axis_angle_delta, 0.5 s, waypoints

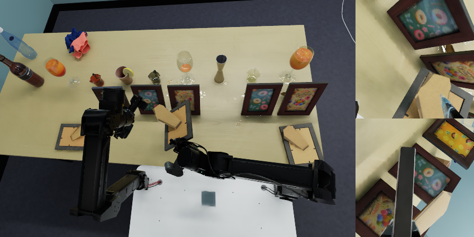R 160 122 185, 56 60 -58, 20 58 79, 13. L 235 269 258, 39 -7 -92, 73 -58 36, 77. Camera -14 11 943, 33 14 -93, 5 -99 -13

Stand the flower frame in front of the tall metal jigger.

right position: 2.5 -8.6 2.5; rotation: 0.15 0.87 -0.47 35.5; gripper: 0.0
left position: 3.4 10.6 -2.3; rotation: 0.35 0.18 -0.92 29.9; gripper: 7.7
